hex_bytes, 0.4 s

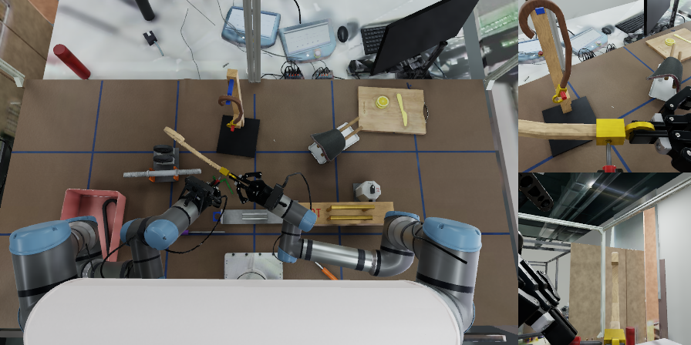R -96 1053 236, -86 -14 49, 50 0 87, 7. L -157 1042 207, 35 72 59, 86 0 -52, 12. Camera 1460, 0 97 23, 100 0 0

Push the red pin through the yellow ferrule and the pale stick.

800800800800800800FFF8777FB86B800800800FFF
